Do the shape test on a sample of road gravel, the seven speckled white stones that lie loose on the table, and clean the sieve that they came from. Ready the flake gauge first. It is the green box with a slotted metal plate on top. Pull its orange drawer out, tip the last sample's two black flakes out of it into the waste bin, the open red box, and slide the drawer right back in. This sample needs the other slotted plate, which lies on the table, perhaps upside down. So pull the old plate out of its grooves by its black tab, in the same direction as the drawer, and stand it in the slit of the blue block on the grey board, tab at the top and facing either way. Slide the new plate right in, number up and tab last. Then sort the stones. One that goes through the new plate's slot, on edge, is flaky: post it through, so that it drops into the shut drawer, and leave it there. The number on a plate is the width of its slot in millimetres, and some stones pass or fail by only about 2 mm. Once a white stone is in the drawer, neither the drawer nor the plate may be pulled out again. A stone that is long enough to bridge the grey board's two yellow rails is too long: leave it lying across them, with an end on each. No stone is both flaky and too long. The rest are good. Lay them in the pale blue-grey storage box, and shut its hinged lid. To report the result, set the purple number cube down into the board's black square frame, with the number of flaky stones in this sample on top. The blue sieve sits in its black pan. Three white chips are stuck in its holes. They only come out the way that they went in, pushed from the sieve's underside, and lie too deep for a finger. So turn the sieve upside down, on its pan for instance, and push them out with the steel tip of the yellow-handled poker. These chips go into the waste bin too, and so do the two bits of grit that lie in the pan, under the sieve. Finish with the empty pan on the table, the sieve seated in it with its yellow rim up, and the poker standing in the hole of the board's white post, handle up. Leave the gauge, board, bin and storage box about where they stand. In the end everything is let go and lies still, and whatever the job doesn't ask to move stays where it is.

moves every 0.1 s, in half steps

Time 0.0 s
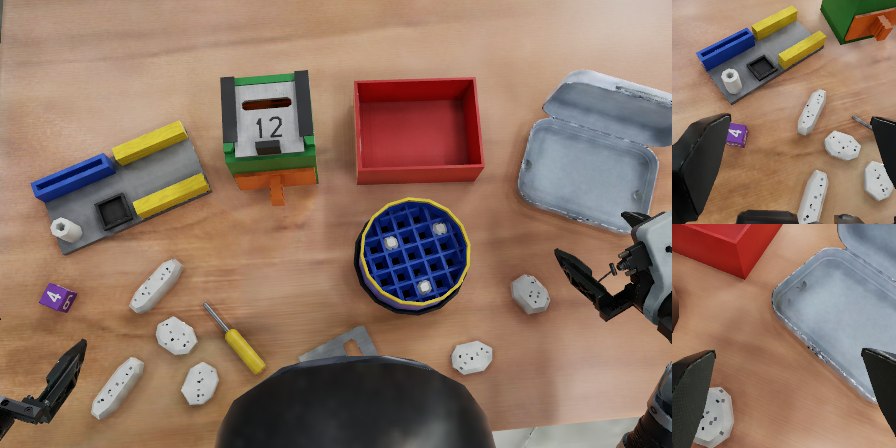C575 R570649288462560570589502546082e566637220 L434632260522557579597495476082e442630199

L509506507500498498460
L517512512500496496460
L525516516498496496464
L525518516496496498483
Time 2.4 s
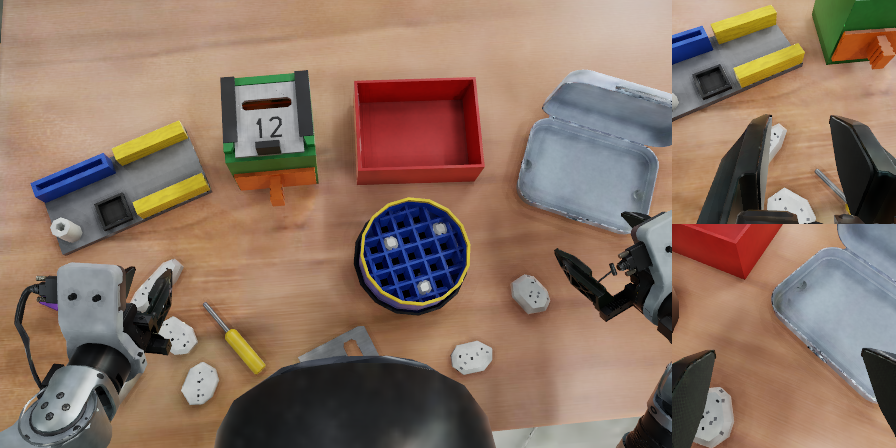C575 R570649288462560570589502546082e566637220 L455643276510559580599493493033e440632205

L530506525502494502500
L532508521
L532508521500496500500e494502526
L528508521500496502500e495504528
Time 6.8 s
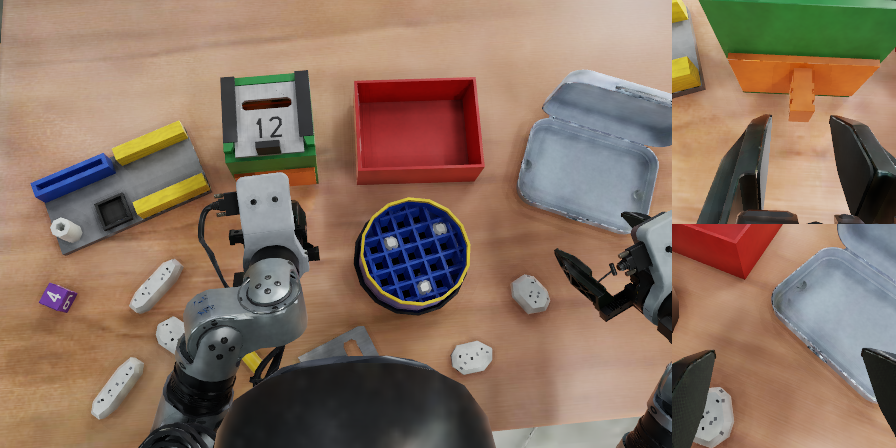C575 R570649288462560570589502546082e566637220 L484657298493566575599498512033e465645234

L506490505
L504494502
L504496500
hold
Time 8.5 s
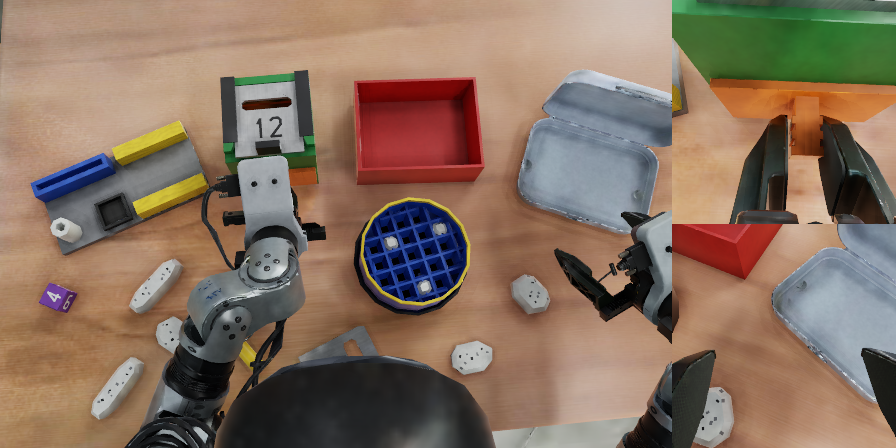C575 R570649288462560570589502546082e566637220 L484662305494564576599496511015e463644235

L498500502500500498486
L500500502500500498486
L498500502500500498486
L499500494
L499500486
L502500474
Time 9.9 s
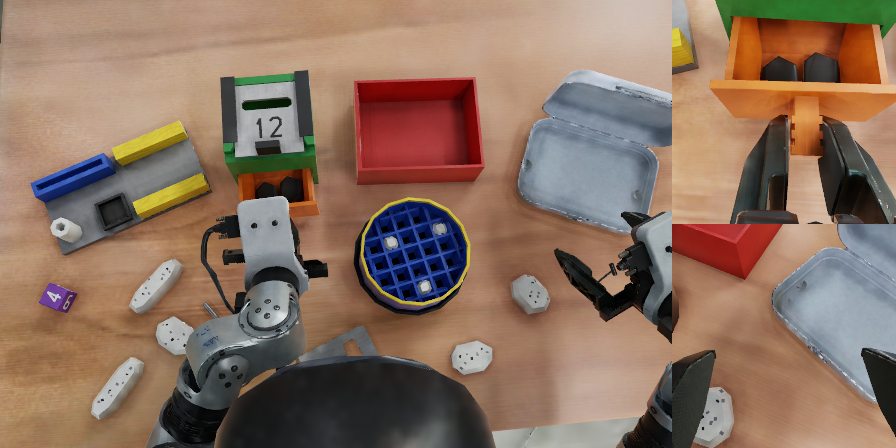C575 R570649288462560570589502546082e566637220 L484662294495564577599495511015e462646226

L503502472
L502502474e509504473
L504502474e509504473
L502502478
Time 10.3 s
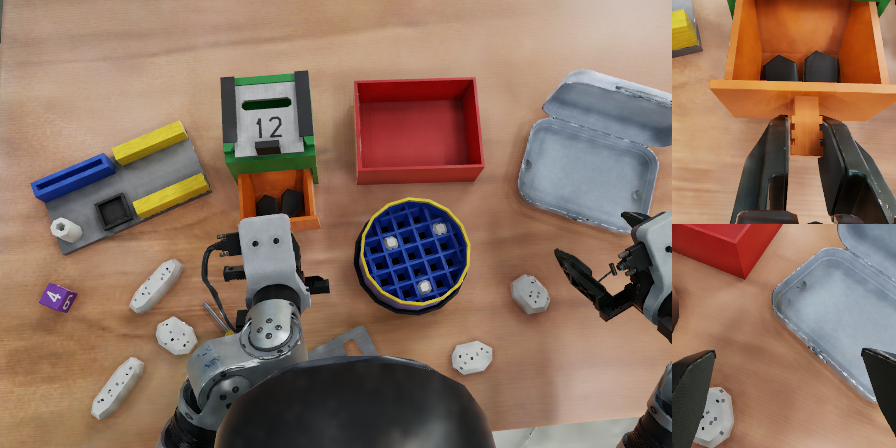C575 R570649288462560570589502546082e566637220 L485662290494564577599495511015e463646222

L502502480
L502502480
L502500480
L502500482
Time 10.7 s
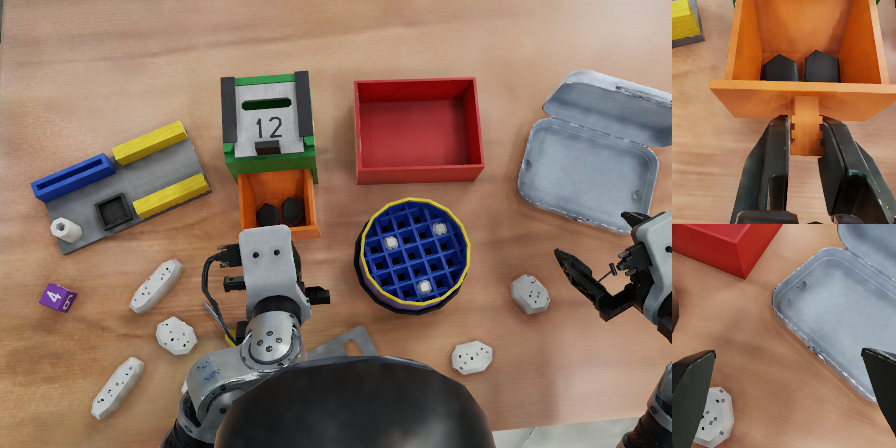C575 R570649288462560570589502546082e566637220 L485662287494564577599496511015e463646219

L504500484
L503502486
L501502488
L501500488
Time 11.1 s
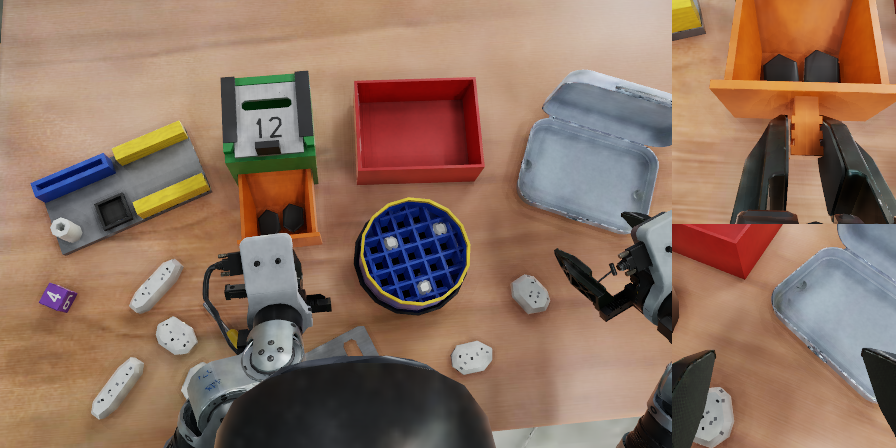C575 R570649288462560570589502546082e566637220 L485662285494564577599496511015e463646218

L501500490
L501500490
L501500490
L501502488
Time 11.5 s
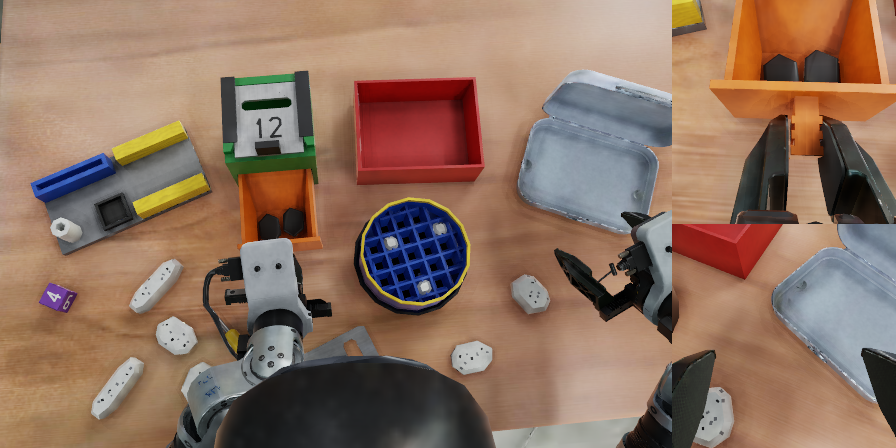C575 R570649288462560570589502546082e566637220 L485662284494564577599496511015e462646216

L501500488
L501500488
L501500490e488496495
L499498490e486496495
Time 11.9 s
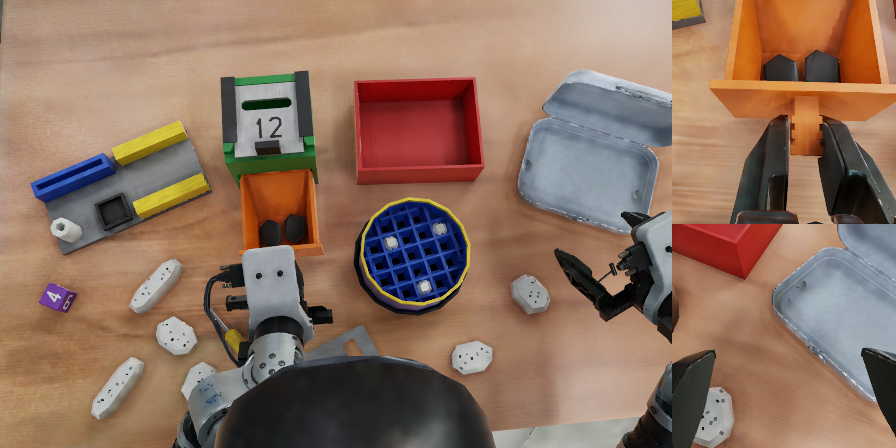C575 R570649288462560570589502546082e566637220 L485662282494564576599497510015e462646215

L501498490
L505498492
L505500494
hold
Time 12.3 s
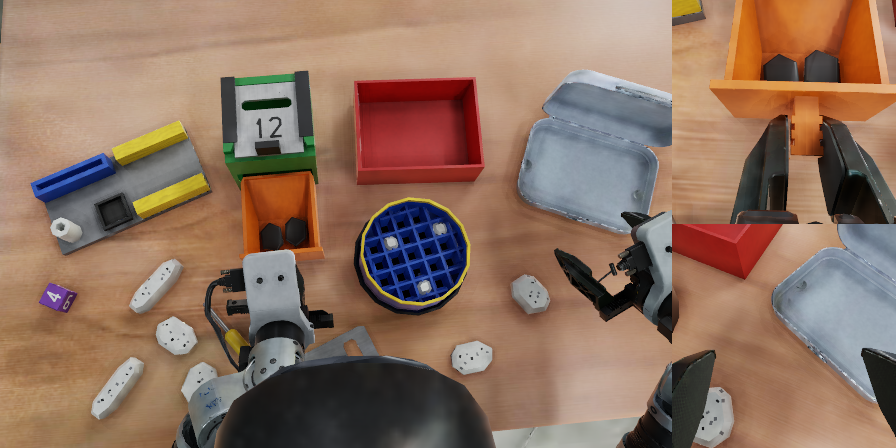C575 R570649288462560570589502546082e566637220 L486662281495564576599496510015e461645215

hold
hold
hold
hold
hold
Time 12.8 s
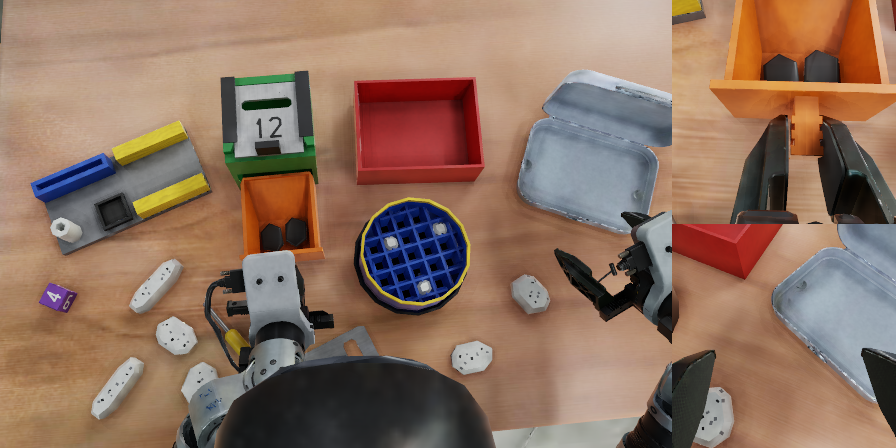C575 R570649288462560570589502546082e566637220 L486662281495564577599495510015e460645214

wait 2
L498492496505506494490
L499486492507514491490
L499476490512526483490
L503468488516532477490
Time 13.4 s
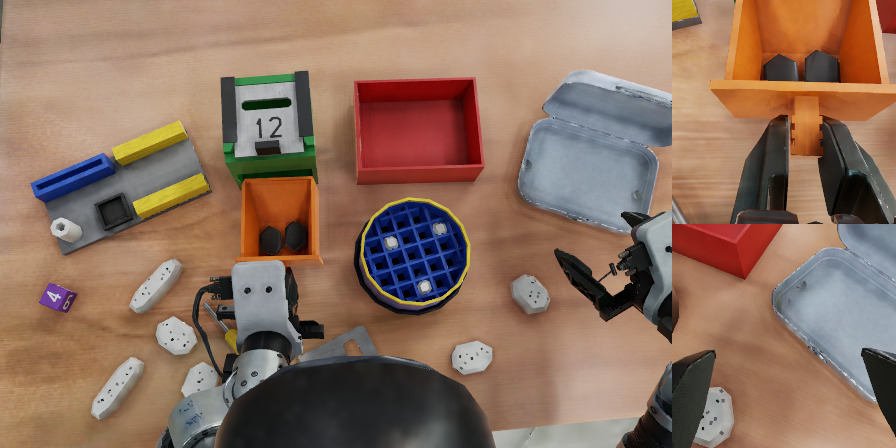C575 R570649288462560570589502546082e566637220 L485661279505561579600491500015e454642211

L503464486517536473490
L505458488519536472490
L503454492521534472490
L503454492521534472490
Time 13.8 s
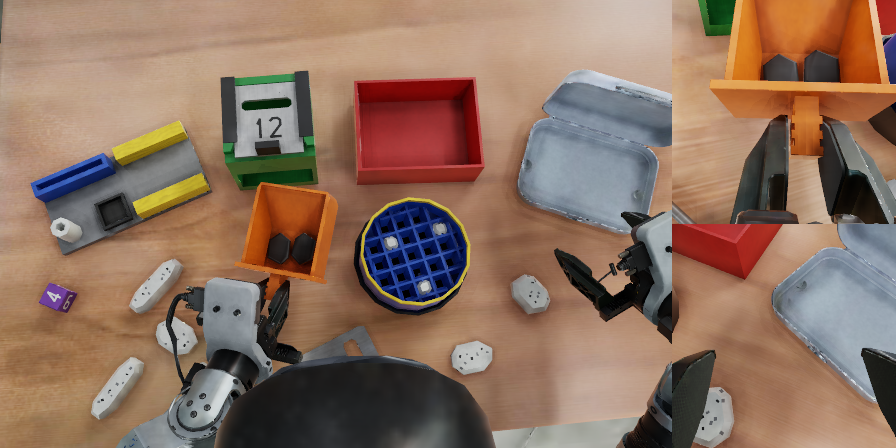C575 R570649288462560570589502546082e566637220 L486656275532552579594477477015e443633203

L501454494523534472490e456438472
L496454496525534474490e462442478
L496456498526532476490
L496454502528530477490
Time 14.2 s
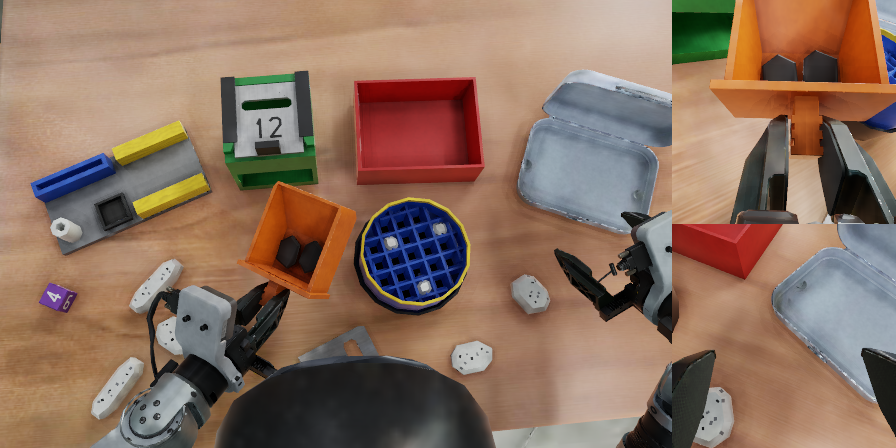C575 R570649288462560570589502546082e566637220 L487649272556536575583467454015e438625199

L497458506532528479490
L497462506534526481490
L501466512538524484490
L505466515540522486490
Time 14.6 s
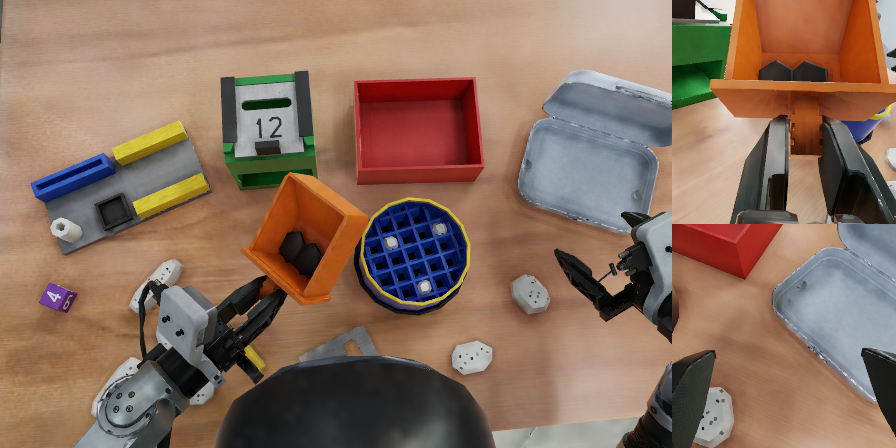C575 R570649288462560570589502546082e566637220 L488643274571514570570469435015e438626199

L508474521541516492490
L510482521538510498490
L506488519530504499490
L508494519526500504490
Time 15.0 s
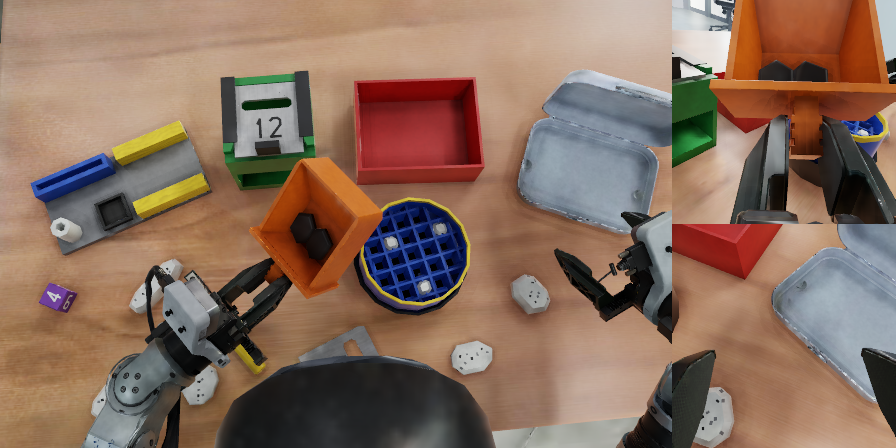C575 R570649288462560570589502546082e566637220 L490639277575497566565482426015e442632203

L510496523526498506490
L511494529529496509490
L511498529527494511490
L511500529525492512490
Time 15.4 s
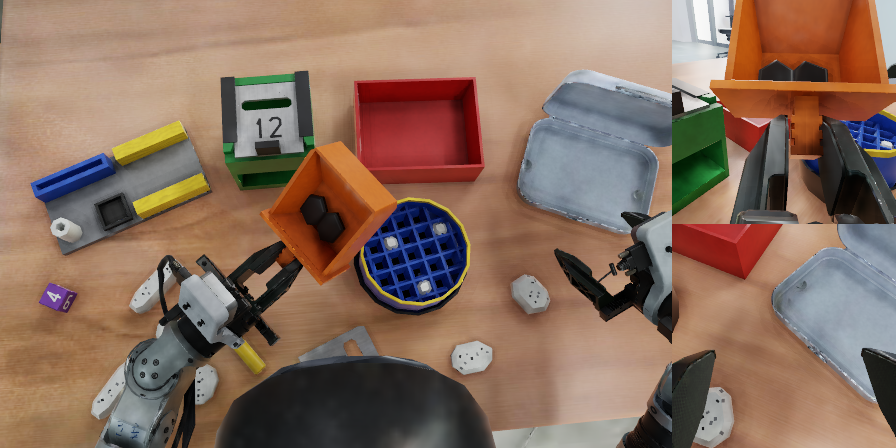C575 R570649288462560570589502546082e566637220 L493638282574490566566497425015e445637207

L511502531525490514490
L504500522517490510490
L504502522517492512490
L505500527517490514490
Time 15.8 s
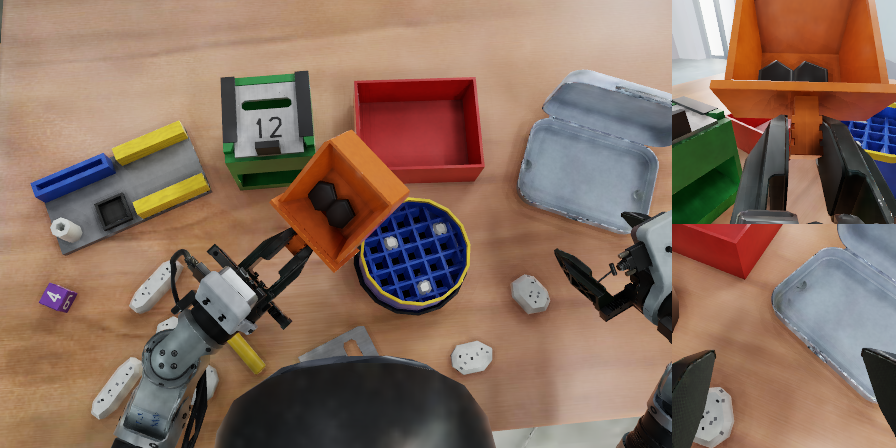C575 R570649288462560570589502546082e566637220 L496639286572487568569511428015e448639210

L511498533521490516490
L508500525515492513490
L508502525515492515490
L507502527516490518490
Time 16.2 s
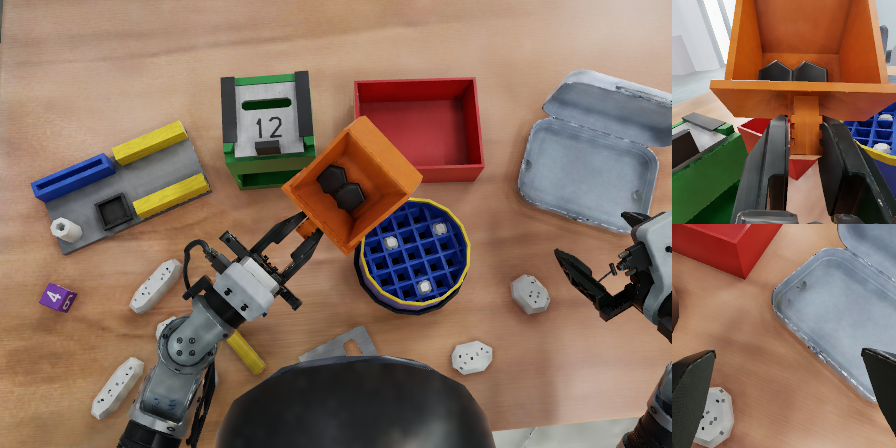C575 R570649288462560570589502546082e566637220 L498639290571488570570524433015e450641214

L509500533518490520490
L506500525513492515490
L506500525510492517490e515508515
L507502529510490519490e516508518
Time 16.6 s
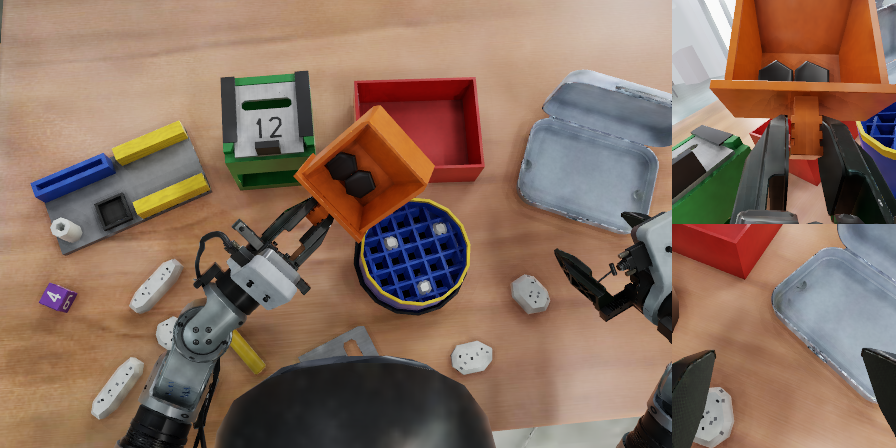C575 R570649288462560570589502546082e566637220 L500639294569490571569537438015e452643217

L509498537514488523490
L501500528510490517490
L503502526508492517490
L505502529508492521490
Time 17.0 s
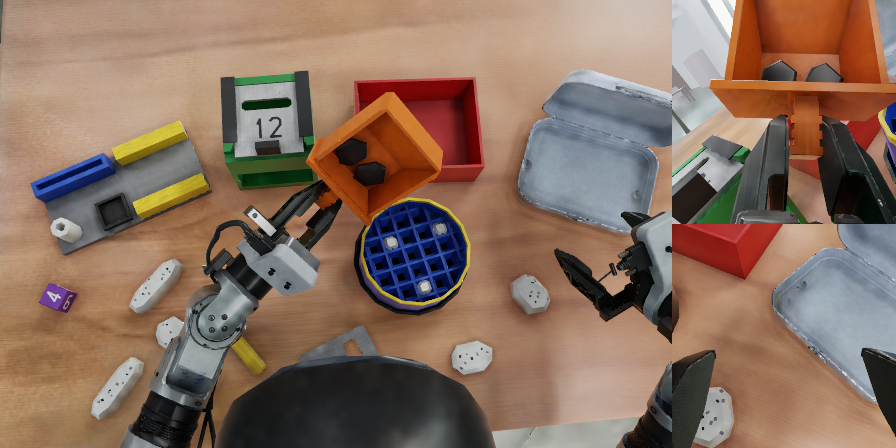C575 R570649288462560570589502546082e566637220 L502640298567493574566549444015e454644221

L509498535512490525490
L505500527506492517490
L505496527506494517490
L505494529506494521490
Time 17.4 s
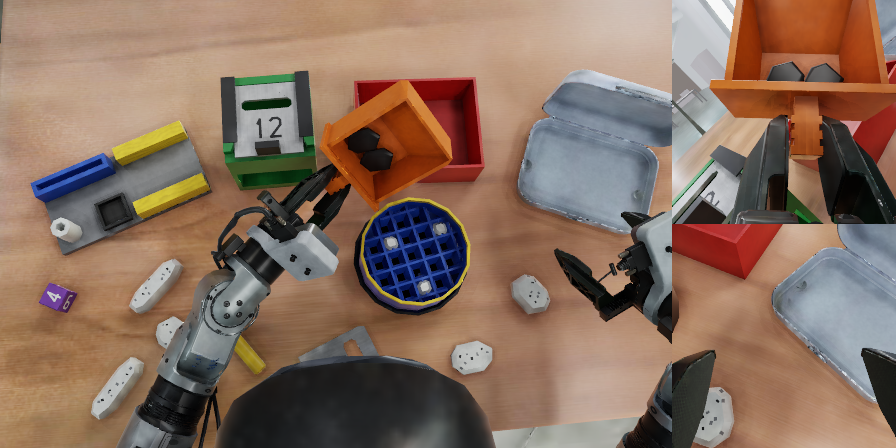C575 R570649288462560570589502546082e566637220 L504640303566499575561560448015e455644225

L509494535509494527490
L506496525506496519490
L506496525504498520490
L505496529504496524490
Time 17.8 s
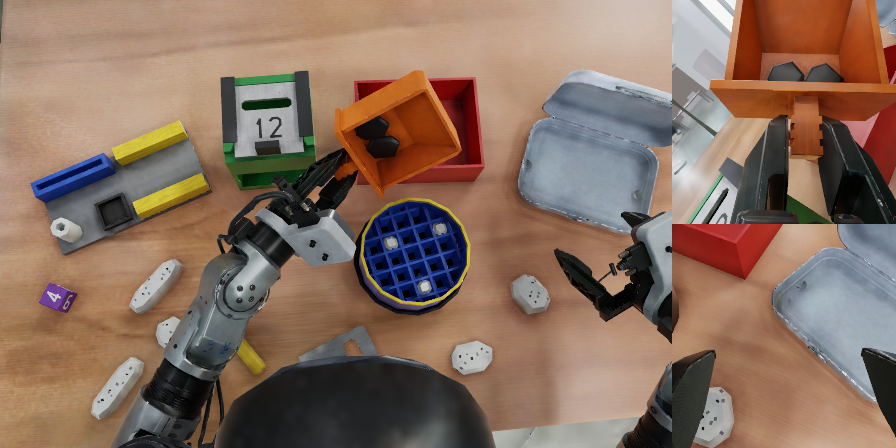C575 R570649288462560570589502546082e566637220 L506640307565505576552570451015e455643230

L505492535505496529490
L505492535503498530490
L505492537501500532490
L503492534501500528490
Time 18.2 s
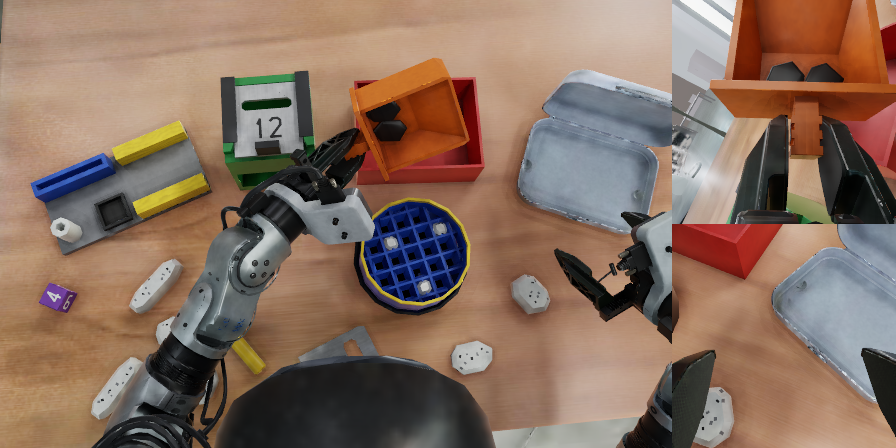C575 R570649288462560570589502546082e566637220 L508639312564516575537579451015e456641237

L501492534499500530490
L499492536497500532490
L499490534499500530490
L497492534497500530490
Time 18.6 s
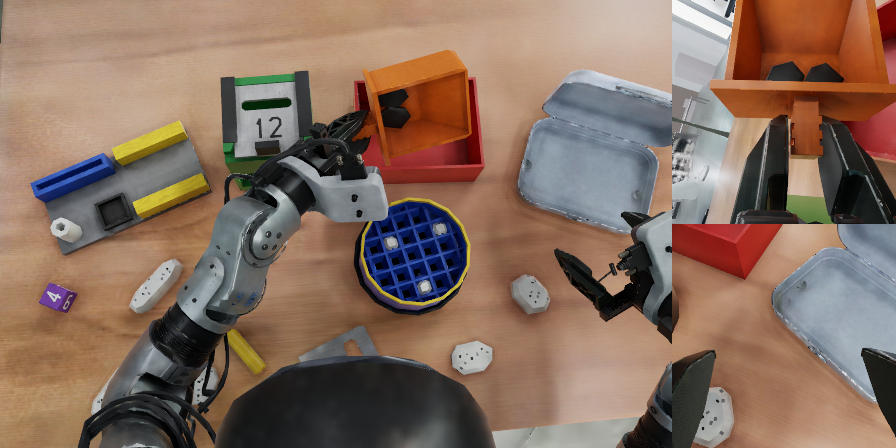C575 R570649288462560570589502546082e566637220 L510638316562529573520584450015e456637245

L497490536497502532490
L495486534497500528490
L495486534495502528490
L495484536495504530490
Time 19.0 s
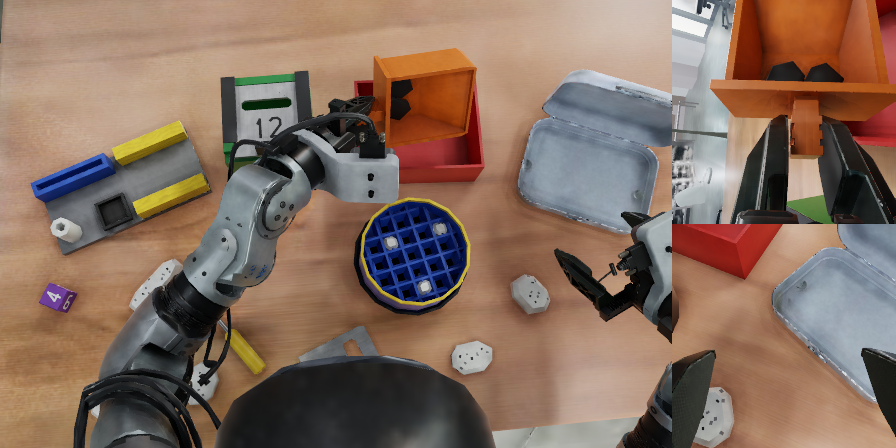C575 R570649288462560570589502546082e566637220 L511638320559542569502584447015e457632252

L493482533498504526490
L491484533495504528490
L493480535493506529490
L493476533496504524490
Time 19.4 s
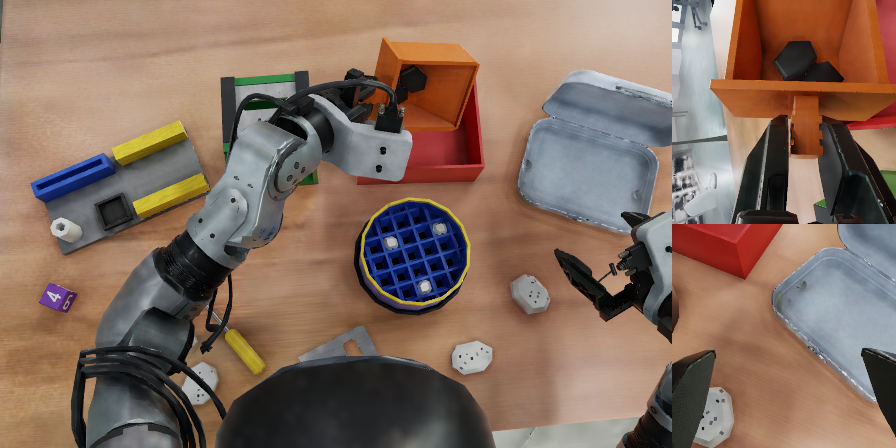C575 R570649288462560570589502546082e566637220 L511636324553555564483581444015e459624260

L493480531494504524490
L497478532491506527490
L499472530494506524490
L497476528498508524490
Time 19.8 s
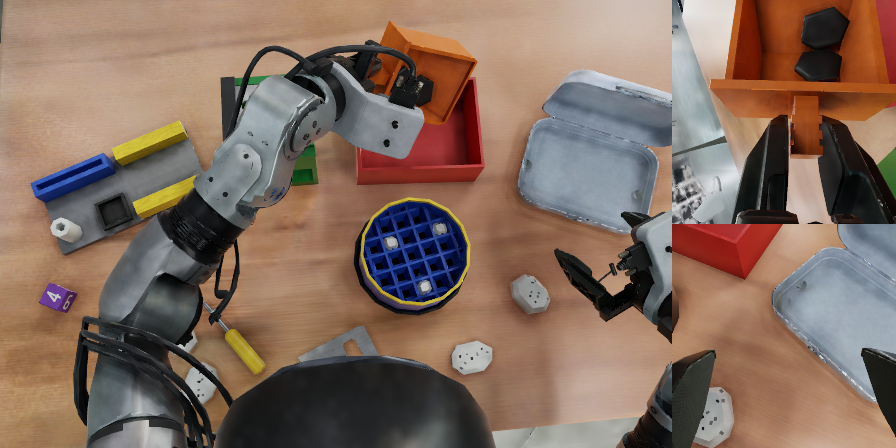C575 R570649288462560570589502546082e566637220 L511635328546566559466574442015e462617265

L500476526501512528490
L506472519516516524490
L507476509528518519490
L508476501539520512490
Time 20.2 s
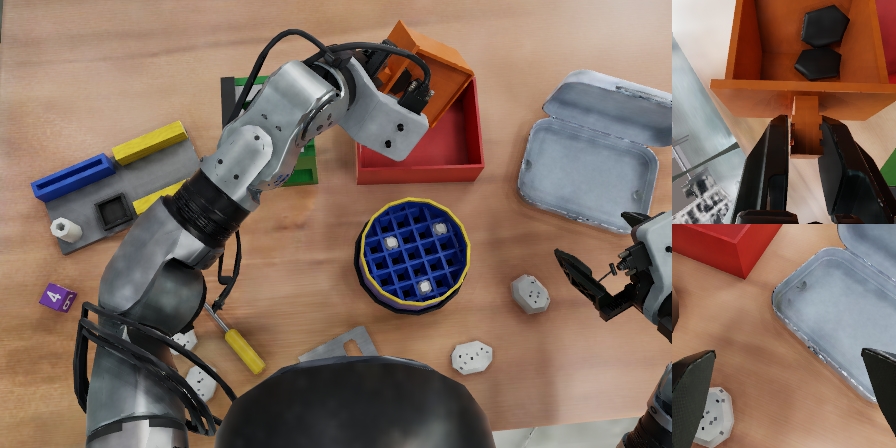C575 R570649288462560570589502546082e566637220 L512635329542569559449572453015e463613267

L512468499543522508490
L515468495544522504490
L513466495546522502490
L511466493546522500490
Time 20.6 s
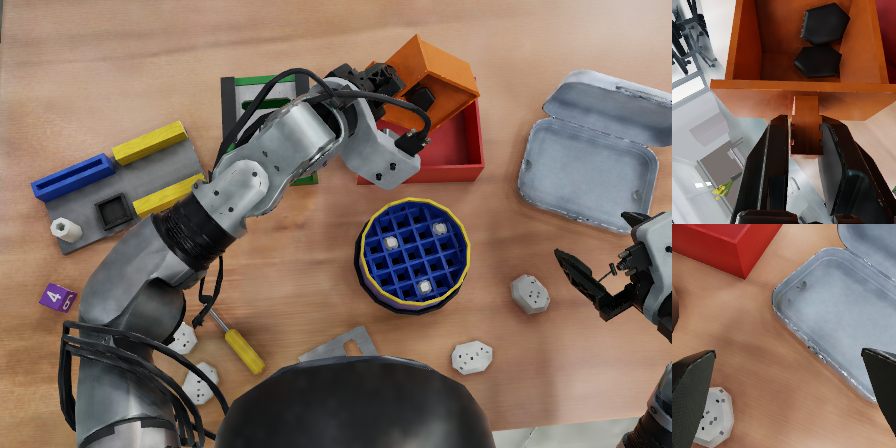C575 R570649288462560570589502546082e566637220 L514635326548557566439576478015e458616264

L507464495546520500490
L504466500532512499490
L502466502532512497490
L502468502533512495490
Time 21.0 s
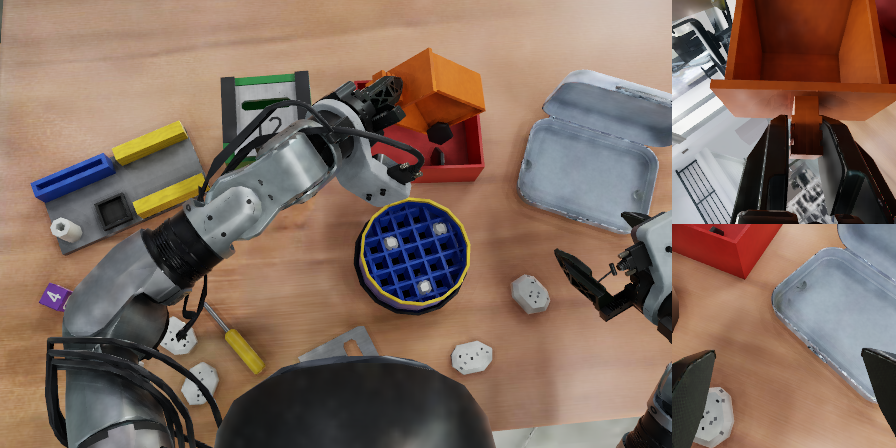C575 R570649288462560570589502546082e566637220 L516634324555546569436577499015e455618262

L496472502533510495490
L498468502531510495490
L496468504529510495490
L493470505529510495490
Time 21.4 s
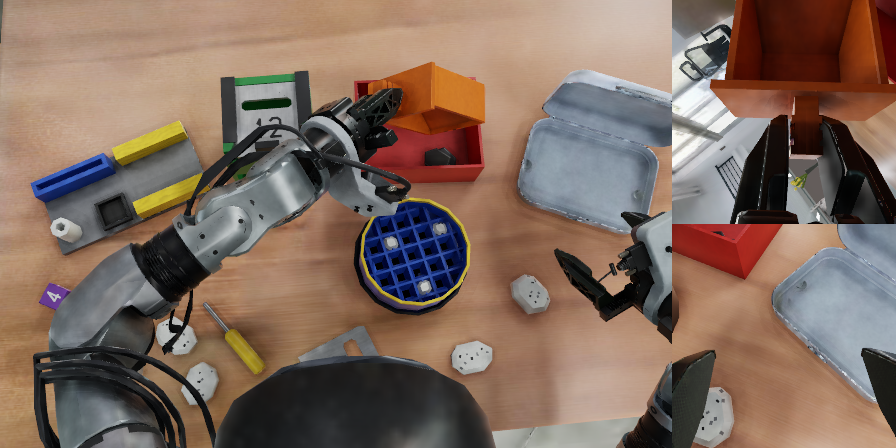C575 R570649288462560570589502546082e566637220 L516634321562536570437576516015e451620259

L495472506525508494490
L493472507525504494490
L493470509523504492490
L489470509523504492490
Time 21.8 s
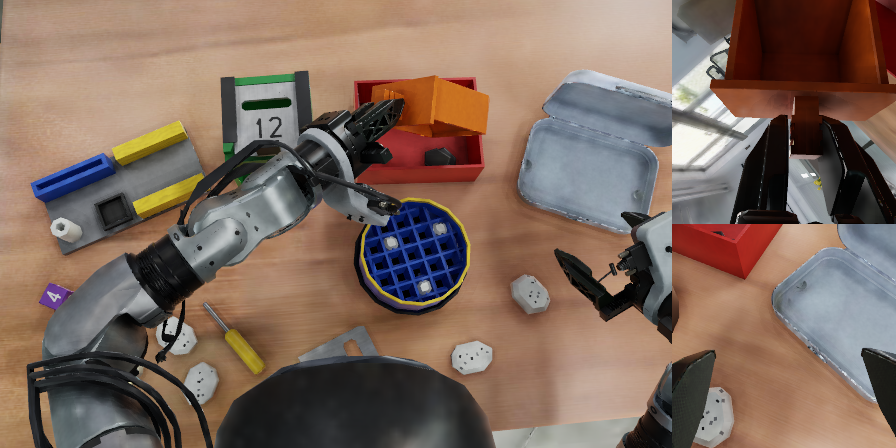C575 R570649288462560570589502546082e566637220 L517635319567528569440575528015e450621257

L489468511523504492490
L487472511523502494490
L491472513519500494490
L487472515519500494490
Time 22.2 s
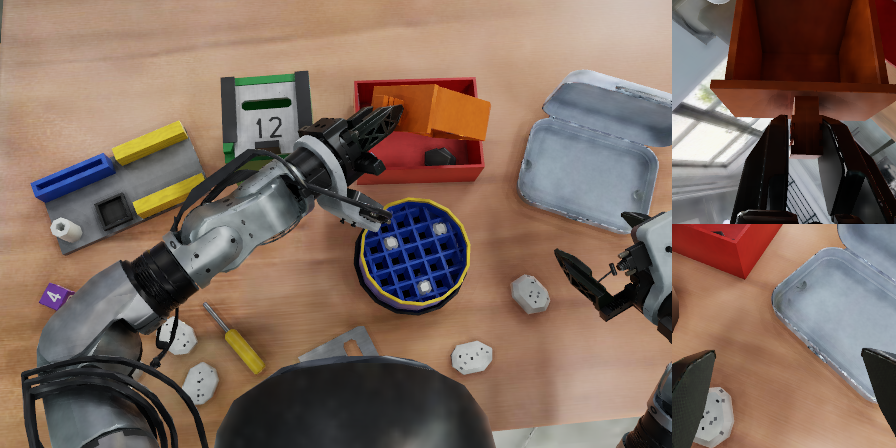C575 R570649288462560570589502546082e566637220 L517635318571522567442573537015e449622256

L489470513519502494490
L487472513521502494490
L487472513523502492490
L485472513523502492490
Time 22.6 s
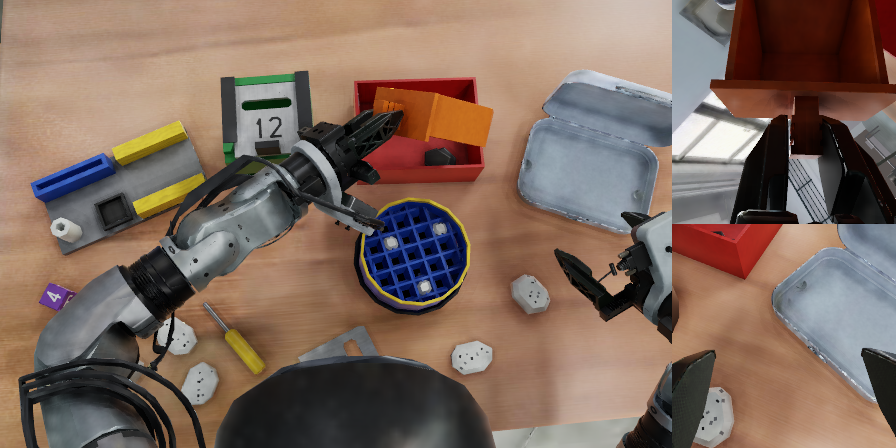C575 R570649288462560570589502546082e566637220 L517635317575516565446571545015e448623255

L485472515521500494490
L486472517515496495490
L488472519511494495490
L488472519509494495490
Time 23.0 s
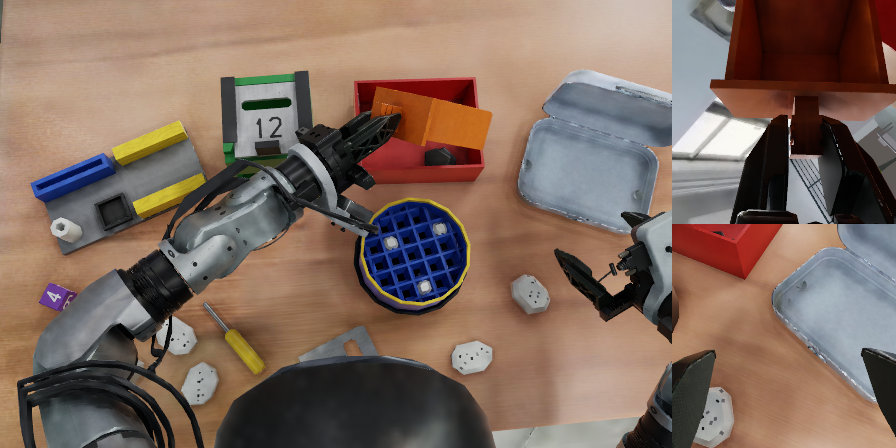C575 R570649288462560570589502546082e566637220 L516635316576513564447569549015e448623255

L488472519507494495490
L488472519507494495490
L490474517507494495490
L493480513504496496490
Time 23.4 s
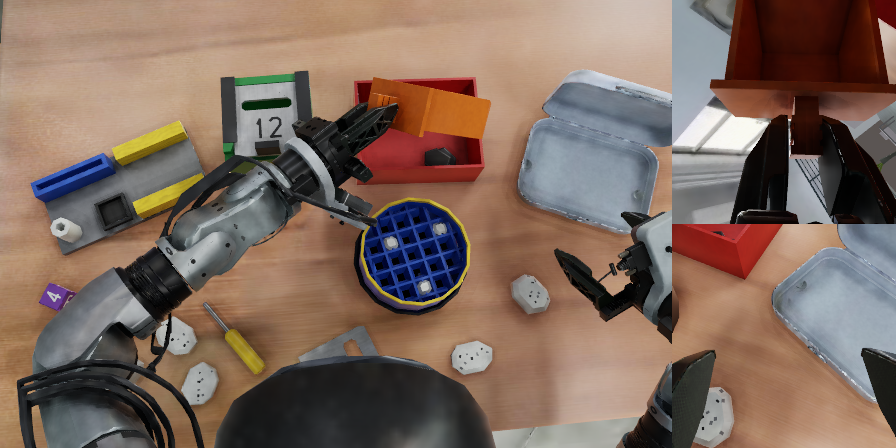C575 R570649288462560570589502546082e566637220 L515633318575510566447568550015e448623255

L495488506
L500494502
hold
hold
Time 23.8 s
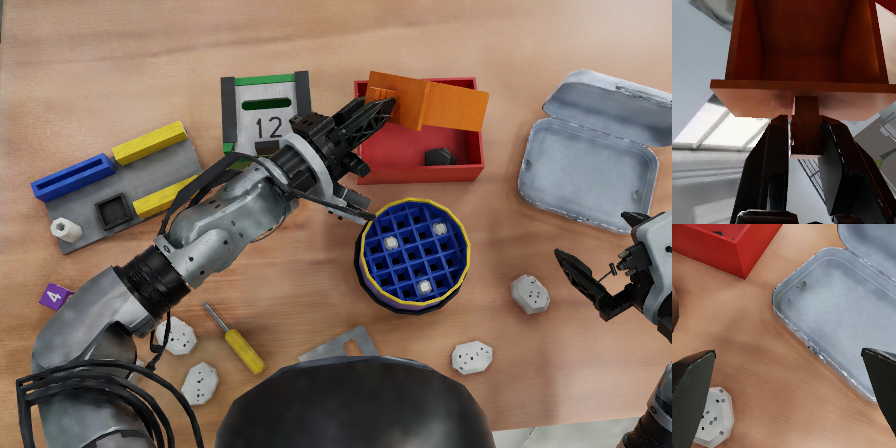C575 R570649288462560570589502546082e566637220 L515632319574509567447568550015e447623255

hold
L506488484495506491490
L511474473491510485490
L514454455484516474490
L517444443481520468490
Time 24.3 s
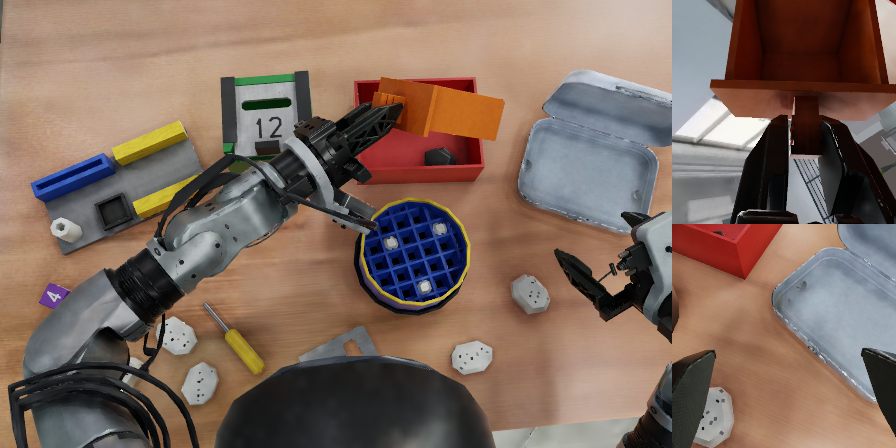C575 R570649288462560570589502546082e566637220 L516626314579505561457576549015e446622254

L518438437477522466490
L518438435477524464490
L510444441477522464490
L503450444476518461490
